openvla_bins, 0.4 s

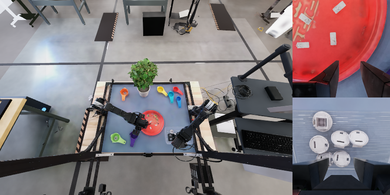R 277 369 928, 2 49 87, 100 -3 0, 43. L -46 264 950, 26 46 85, -30 87 -38, 26. Camera 1035, 0 -43 -90

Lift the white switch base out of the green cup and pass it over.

127 123 120 127 128 133 140 115 131 121 131 127 136 83
